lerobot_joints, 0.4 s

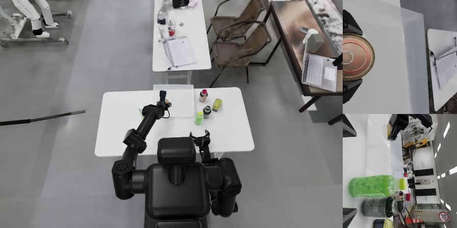R joints 26 -4 6 -97 -6 -14 5, 416 -181 89, 98 16 -11, 15 -99 -9, 107. L joints -48 3 -42 -45 47 37 23, 667 58 66, 68 -10 -72, -15 -99 0, 75. Camera -127 14 1394, 46 0 -89, -4 -100 -1
{"right_j1.pos": 25.6, "right_j2.pos": -4.1, "right_j3.pos": 5.6, "right_j4.pos": -96.6, "right_j5.pos": -6.4, "right_j6.pos": -14.0, "right_j7.pos": 5.0, "right_grip.pos": 100, "left_j1.pos": -47.8, "left_j2.pos": 3.2, "left_j3.pos": -42.5, "left_j4.pos": -45.4, "left_j5.pos": 47.4, "left_j6.pos": 37.0, "left_j7.pos": 22.7, "left_grip.pos": 70}

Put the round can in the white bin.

{"right_j1.pos": 25.6, "right_j2.pos": -4.1, "right_j3.pos": 5.6, "right_j4.pos": -96.6, "right_j5.pos": -6.4, "right_j6.pos": -14.0, "right_j7.pos": 5.0, "right_grip.pos": 100, "left_j1.pos": -49.3, "left_j2.pos": 1.2, "left_j3.pos": -43.2, "left_j4.pos": -39.3, "left_j5.pos": 45.8, "left_j6.pos": 33.2, "left_j7.pos": 20.0, "left_grip.pos": 31}
